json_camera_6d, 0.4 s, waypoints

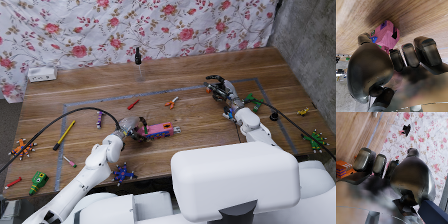R 182 -143 1264, -92 -40 8, -29 50 -82, 41, tips -1 -147 240, -1 -199 241, 9 -149 145, 31 -152 139, 49 -153 126. L -102 97 1222, 49 43 76, -26 -76 60, 68, tips -40 133 229, -40 213 227, -17 158 128, 3 162 122, 21 171 111. Camera 1060, 0 -62 -78
{"right": {"position": [0.182, -0.143, 1.264], "rotation": [-0.283, 0.773, 0.568, -0.288, 0.497, -0.819], "gripper": 0.041, "thumb": [-0.001, -0.147, 0.240], "index": [-0.001, -0.199, 0.241], "middle": [0.009, -0.149, 0.145], "ring": [0.031, -0.152, 0.139], "little": [0.049, -0.153, 0.126]}, "left": {"position": [-0.102, 0.097, 1.222], "rotation": [-0.833, 0.490, 0.258, -0.261, -0.758, 0.598], "gripper": 0.068, "thumb": [-0.040, 0.133, 0.229], "index": [-0.040, 0.213, 0.227], "middle": [-0.017, 0.158, 0.128], "ring": [0.003, 0.162, 0.122], "little": [0.021, 0.171, 0.111]}}

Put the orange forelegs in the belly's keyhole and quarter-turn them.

{"right": {"position": [0.179, -0.151, 1.268], "rotation": [0.134, 0.743, 0.656, -0.240, 0.667, -0.706], "gripper": 0.032, "thumb": [0.001, -0.151, 0.239], "index": [0.001, -0.193, 0.240], "middle": [0.009, -0.149, 0.145], "ring": [0.031, -0.152, 0.139], "little": [0.049, -0.153, 0.126]}, "left": {"position": [-0.143, 0.073, 1.177], "rotation": [-0.833, 0.490, 0.257, -0.262, -0.758, 0.597], "gripper": 0.071, "thumb": [-0.040, 0.133, 0.229], "index": [-0.040, 0.213, 0.227], "middle": [-0.017, 0.158, 0.128], "ring": [0.003, 0.162, 0.122], "little": [0.021, 0.171, 0.111]}}
